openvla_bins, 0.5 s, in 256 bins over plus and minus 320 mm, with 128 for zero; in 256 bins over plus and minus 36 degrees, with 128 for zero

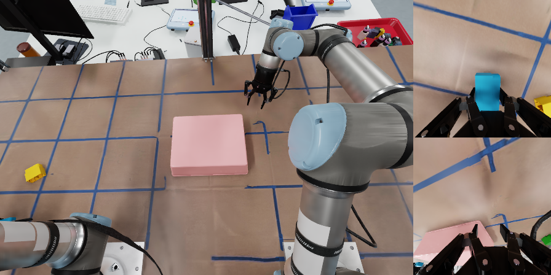R 213 -143 850, -14 78 61, 94 29 -16, 56. L -770 338 712, 6 41 91, -26 -87 41, 57. Camera 802, -5 -41 -91

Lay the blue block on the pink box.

180 143 121 158 188 182 165 128 128 128 128 128 128 46
